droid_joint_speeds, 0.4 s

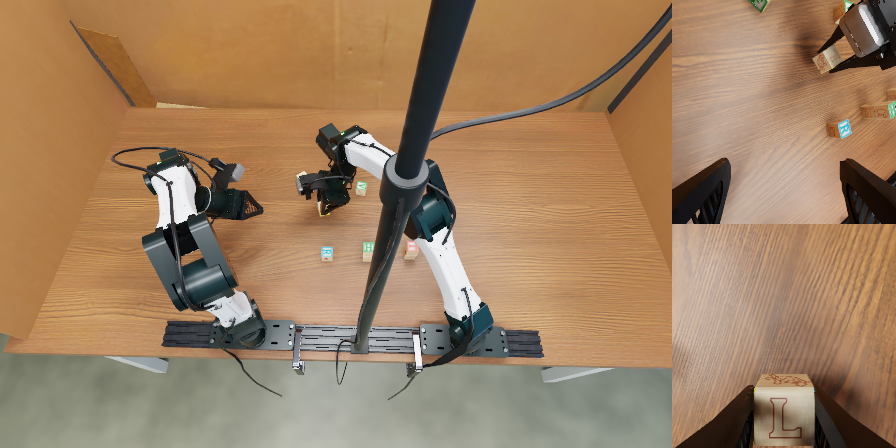R joints 37 138 118 -66 -25 -69, 346 96 52, -20 38 -90, 95 29 -9, 30. L joints 28 85 63 -68 38 40, 268 269 158, 29 -55 -79, -28 -83 47, 66. Camera -196 30 930, 49 3 -87, 3 -100 -1

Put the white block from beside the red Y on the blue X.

[-0.31, -0.93, -1.03, 0.05, -0.02, -0.11, 1.00, -1.19, 0.12, 0.03, 0.89, -0.69, -1.24, 0.33]
